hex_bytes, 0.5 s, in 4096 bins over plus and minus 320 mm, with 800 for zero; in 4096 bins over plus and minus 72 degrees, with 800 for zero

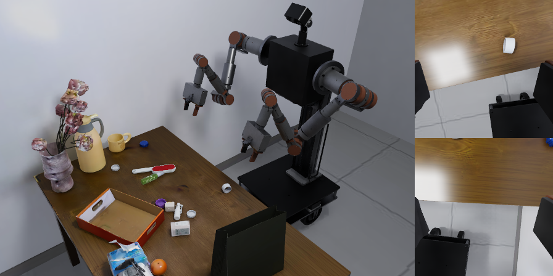R -95 1040 1794, -25 94 -22, -66 0 75, 72. L 192 1037 1376, -31 94 -15, -43 1 90, 72. Base. Head 0 50. Camera 1307, 0 56 83, 100 0 0

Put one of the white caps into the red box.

8008008008008008000008008008008008008000078A082A7FD800800
